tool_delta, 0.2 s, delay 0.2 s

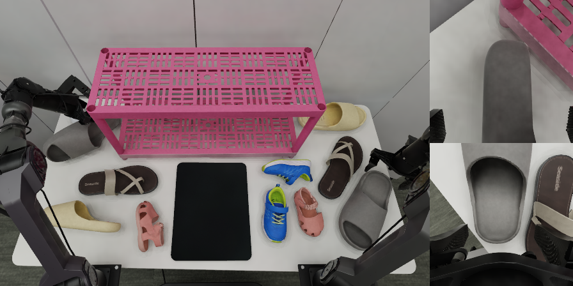R 535 778 293, -7 99 -9, -83 -1 56, 100. L -403 749 508, 39 86 33, 74 -8 -67, 81. Camera 866, 1 89 46, 100 -1 0

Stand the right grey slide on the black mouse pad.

R500496500501501499500 L503503502498500501499
